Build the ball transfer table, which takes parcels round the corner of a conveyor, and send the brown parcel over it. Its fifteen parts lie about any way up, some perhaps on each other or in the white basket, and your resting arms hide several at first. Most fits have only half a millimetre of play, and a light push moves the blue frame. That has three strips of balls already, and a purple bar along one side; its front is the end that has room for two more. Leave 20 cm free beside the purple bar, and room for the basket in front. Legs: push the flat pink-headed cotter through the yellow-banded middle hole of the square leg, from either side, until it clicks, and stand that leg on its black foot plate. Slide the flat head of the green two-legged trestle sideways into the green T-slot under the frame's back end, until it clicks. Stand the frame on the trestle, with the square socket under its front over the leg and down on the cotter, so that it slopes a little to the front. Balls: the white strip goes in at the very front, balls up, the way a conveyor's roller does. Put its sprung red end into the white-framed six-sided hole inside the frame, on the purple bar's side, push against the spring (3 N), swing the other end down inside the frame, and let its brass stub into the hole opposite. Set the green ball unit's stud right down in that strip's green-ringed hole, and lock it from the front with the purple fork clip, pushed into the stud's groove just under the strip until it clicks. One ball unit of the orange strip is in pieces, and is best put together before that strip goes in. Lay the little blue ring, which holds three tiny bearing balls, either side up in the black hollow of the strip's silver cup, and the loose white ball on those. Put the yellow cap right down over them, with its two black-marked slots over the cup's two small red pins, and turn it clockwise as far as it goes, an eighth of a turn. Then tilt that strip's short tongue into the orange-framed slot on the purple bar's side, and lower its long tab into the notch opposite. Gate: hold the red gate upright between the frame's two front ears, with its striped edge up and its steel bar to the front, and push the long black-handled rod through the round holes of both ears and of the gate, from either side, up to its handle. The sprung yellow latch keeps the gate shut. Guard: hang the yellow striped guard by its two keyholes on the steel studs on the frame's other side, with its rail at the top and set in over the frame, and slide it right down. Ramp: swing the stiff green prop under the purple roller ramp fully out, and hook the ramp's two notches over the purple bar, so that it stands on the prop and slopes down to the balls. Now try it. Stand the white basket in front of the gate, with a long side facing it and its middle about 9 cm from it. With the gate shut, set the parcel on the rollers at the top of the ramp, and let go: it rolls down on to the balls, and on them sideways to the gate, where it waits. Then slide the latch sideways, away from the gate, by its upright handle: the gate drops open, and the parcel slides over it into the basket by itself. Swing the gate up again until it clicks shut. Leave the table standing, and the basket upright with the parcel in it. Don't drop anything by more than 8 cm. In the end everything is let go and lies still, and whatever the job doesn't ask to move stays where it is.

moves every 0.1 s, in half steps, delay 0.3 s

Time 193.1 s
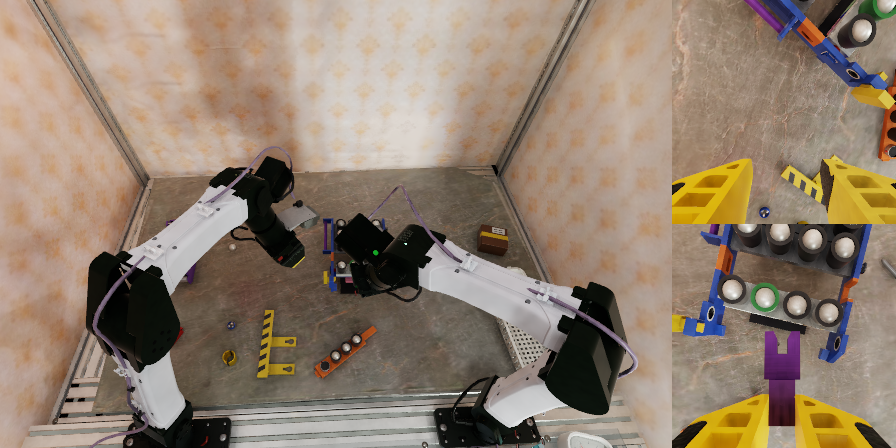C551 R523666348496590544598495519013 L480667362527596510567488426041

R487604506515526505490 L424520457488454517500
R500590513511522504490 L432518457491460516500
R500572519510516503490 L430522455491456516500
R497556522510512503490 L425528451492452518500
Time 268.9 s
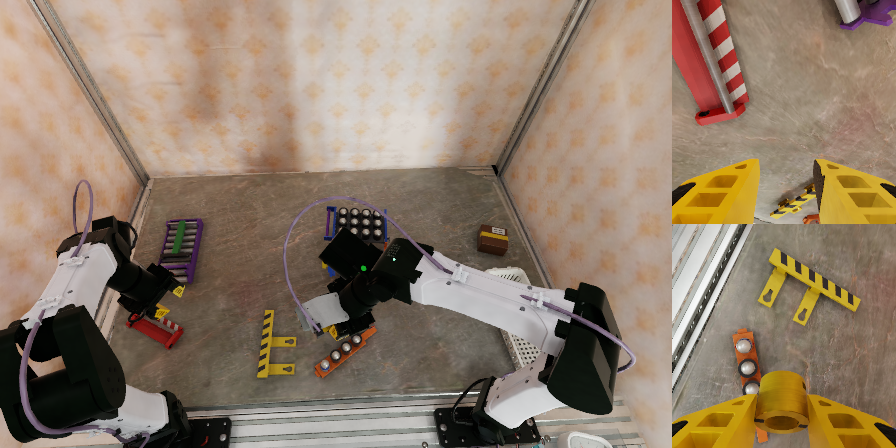C551 R502668322460592499453480586028 L415684340519597512552480583033

R515550480510480457490 L440556477478482524500
R517554478511478453490 L463540478482488517500
R516558478513474447490 L482530477486492512500
R519560479514474444490 L489528475485492508500
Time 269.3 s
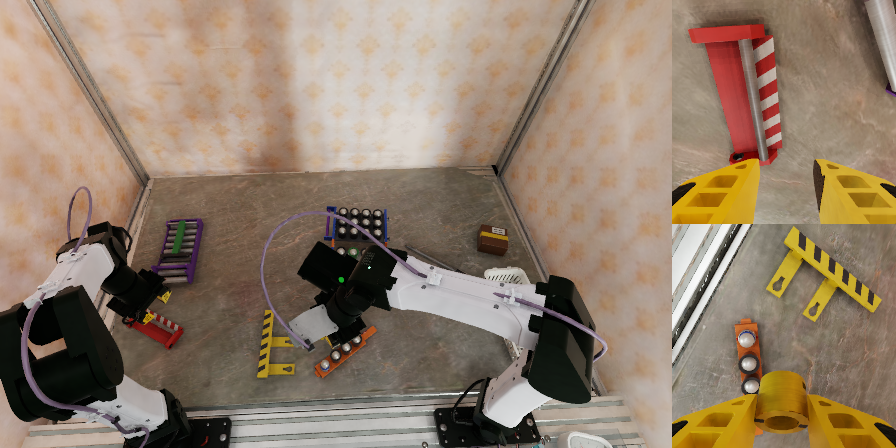C551 R500672320472596503444481580028 L404691340506600507547491588033

R523558480514474442490 L491528474485492508500
R524556483516474442490 L493526475484492505500
R528556484516476444490 L495522477486494504500
R531554487512478449490 L496514486491496503500
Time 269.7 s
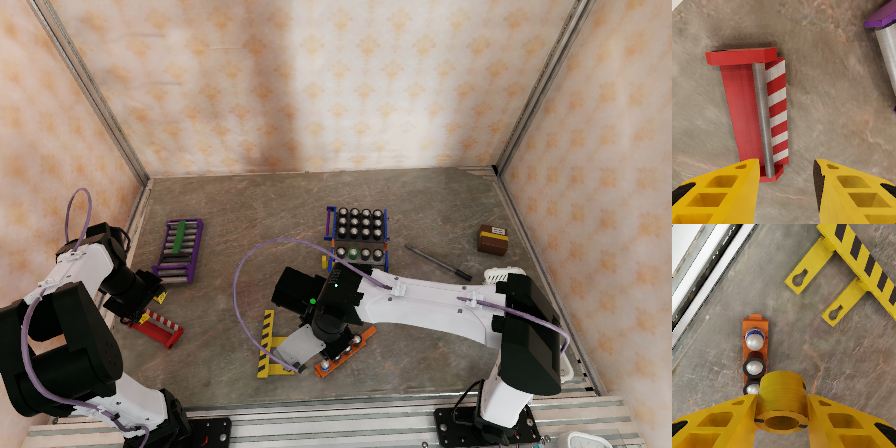C551 R498678317487599508433485572028 L403691341503600507546492588033

R535548490511482453490 L499506491495498503500
R537534495506488462490 L499502496
R535530496501492469490
R534528498498494474490
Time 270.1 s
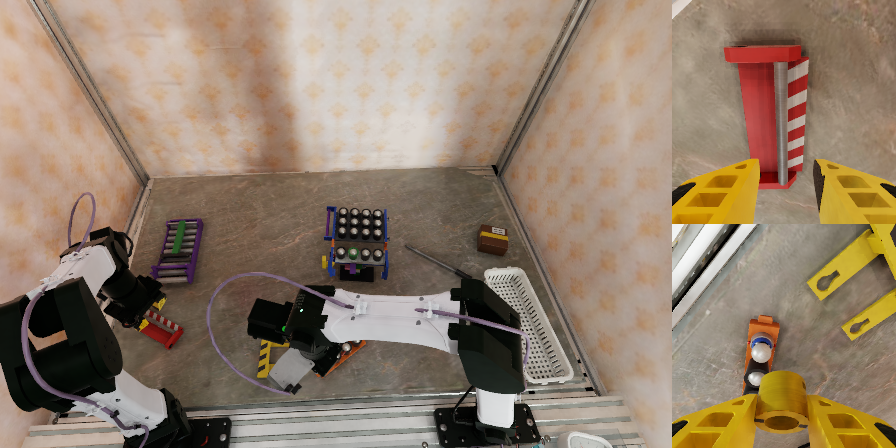C551 R496686314505598518423492563028 L402694338501600501544499590033

R535532496498494474490
R533538494497494476490
R533542494497496476490
R532546493497496476490
